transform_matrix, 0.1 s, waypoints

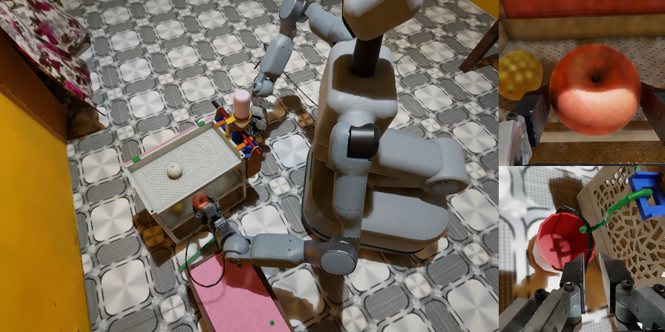R 351 -84 179, 10 70 -71, 75 41 52, 15. L 497 285 255, 68 -64 -34, -69 -73 0, 68. Camera 208 707 1366, 9 -49 -87, -98 -18 0
right matrix: -0.654 0.750 0.104 0.351 0.583 0.411 0.701 -0.084 0.483 0.518 -0.706 0.179; gripper: 0.015
left matrix: 0.244 -0.687 0.684 0.497 -0.237 -0.727 -0.645 0.285 0.940 -0.005 -0.340 0.255; gripper: 0.068

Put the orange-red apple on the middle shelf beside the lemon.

right matrix: -0.656 0.747 0.108 0.351 0.580 0.408 0.705 -0.084 0.482 0.526 -0.701 0.179; gripper: 0.016
left matrix: 0.244 -0.689 0.683 0.519 -0.237 -0.725 -0.646 0.264 0.940 -0.004 -0.340 0.254; gripper: 0.028
